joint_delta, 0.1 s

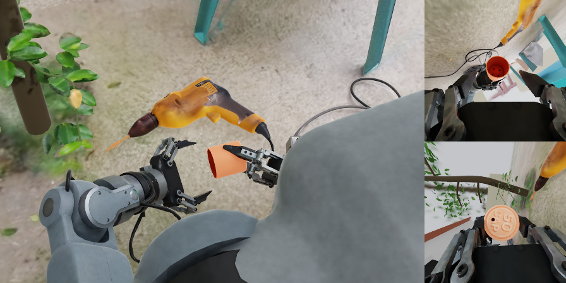R joints -66 74 -2 60 81 -10 -54, 411 26 199, 64 75 14, 22 -1 -97, 59. L joints 73 -69 -29 -97 -153 24 -62, 391 83 216, 31 -77 -55, 86 -2 51, 91. Camera -85 257 1084, 51 -21 -84, -38 -93 0

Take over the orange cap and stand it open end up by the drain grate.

R500499500500501501500485 L490495509512507506499499
